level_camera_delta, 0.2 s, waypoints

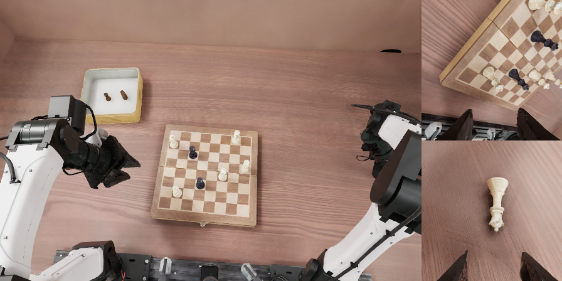R 519 761 244, 64 69 -35, -45 -4 -89, 35. L -189 638 225, 47 88 10, 67 -43 61, 36. Camera 809, 0 90 43, 100 0 0

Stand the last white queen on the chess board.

R510493494499503495501 L500500500500499500499
